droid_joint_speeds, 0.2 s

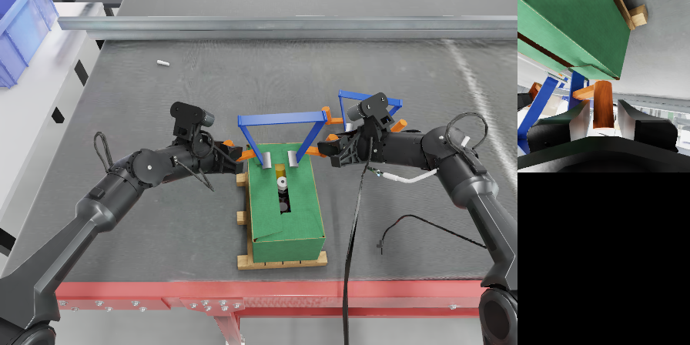R joints -6 89 -73 58 49 -62, 423 -199 216, 60 59 -54, -56 79 24, 22. L joints -26 101 -85 -39 29 31, 431 9 212, 56 -63 -54, 61 75 -24, 32. Camera 0 -9 746, 57 -5 -82, -10 -99 -1

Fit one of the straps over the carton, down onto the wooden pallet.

[0.00, 0.00, 0.00, 0.00, 0.00, 0.00, 1.00, 0.00, 0.00, 0.01, -0.03, -0.02, 0.02, 0.63]
